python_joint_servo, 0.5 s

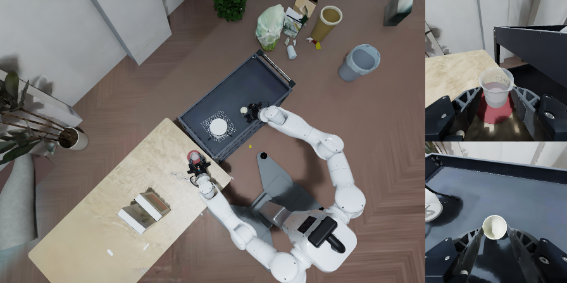R joints -32 -49 31 -61 69 45 -5, 661 -285 118, 62 12 -77, 19 -98 0, 40. L joints 54 -80 -71 -45 -11 16 -18, 682 134 40, 81 -35 -48, -39 -92 1, 46. Camera 493 166 1544, 12 -12 -99, -71 -71 0
right.servo_j([-0.560, -0.847, 0.537, -1.072, 1.203, 0.788, -0.085])
right.gripper.move(0.040)
left.servo_j([0.940, -1.391, -1.245, -0.793, -0.192, 0.273, -0.306])
left.gripper.move(0.046)

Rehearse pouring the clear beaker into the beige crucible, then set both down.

right.servo_j([-0.473, -0.755, 0.539, -1.225, 1.351, 0.904, -0.200])
right.gripper.move(0.000)
left.servo_j([1.025, -1.333, -1.281, -1.118, -0.213, 0.492, -0.285])
left.gripper.move(0.000)
